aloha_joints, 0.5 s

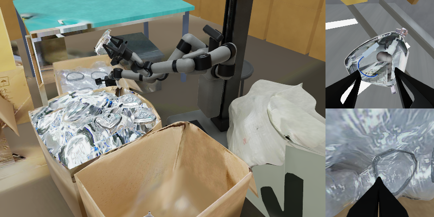R joints -34 -10 44 -64 -94 54 -54, 545 -458 351, 22 -37 -90, -1 -92 38, 0. L joints -96 30 -86 -82 -65 54 -4, 595 23 906, 75 -31 58, 53 80 -26, 67. Camera 838 1499 1514, -28 -78 -56, -94 34 0
[-1.680, 0.522, -1.497, -1.428, -1.129, 0.950, -0.063, 0.75, -0.590, -0.182, 0.759, -1.123, -1.636, 0.939, -0.946, 0.00]

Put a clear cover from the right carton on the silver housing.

[-1.683, 0.528, -1.495, -1.430, -1.127, 0.943, -0.059, 0.30, -0.565, -0.255, 0.758, -1.211, -1.732, 0.958, -1.001, 0.00]
